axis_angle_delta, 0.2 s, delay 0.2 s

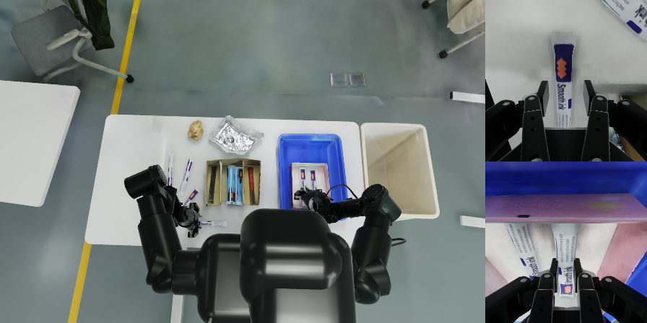R 323 -202 38, 49 10 -87, -6 99 8, 20. L 169 243 31, 1 -17 -99, 100 4 1, 42. Camera 34 57 1351, 30 1 -95, 4 -100 0

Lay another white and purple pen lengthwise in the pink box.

right position: -0.1 0.0 -0.9; rotation: 0.99 0.09 0.10 0.2; gripper: 3.2
left position: -0.4 0.0 -1.5; rotation: -0.14 0.99 -0.09 0.2; gripper: 0.0
